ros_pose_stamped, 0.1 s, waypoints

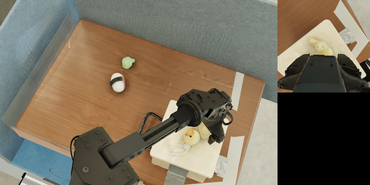R 322 -168 121, 0 0 -100, -52 -85 0, 50. Camera 7 -155 871, 40 20 -90, 45 -89 0
pose: {position: {x: 0.3217, y: -0.1678, z: 0.1211}, orientation: {x: 0.963, y: -0.270, z: -0.002, w: 0.000}}
gripper: {position: 0.0504}

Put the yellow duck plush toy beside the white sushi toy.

pose: {position: {x: 0.3208, y: -0.1660, z: 0.1191}, orientation: {x: 0.962, y: -0.273, z: -0.011, w: -0.002}}
gripper: {position: 0.0512}
